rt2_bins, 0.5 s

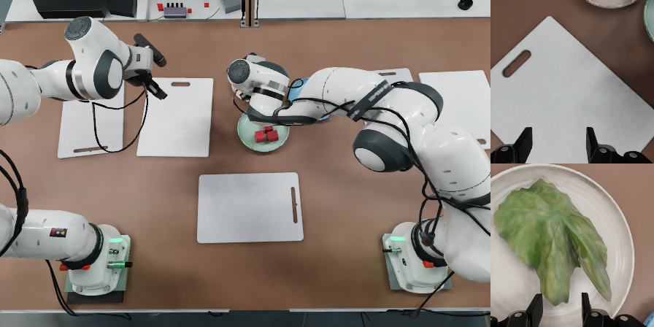R 594 -31 44, 42 -23 -88, 36 -84 40, 41. L 490 321 204, 19 -22 -96, -75 -66 1, 55. Camera -92 26 1038, 36 1 -93, -1 -100 -1

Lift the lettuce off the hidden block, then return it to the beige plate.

0 129 128 127 128 128 128 137 128 128 127 128 128 128 95
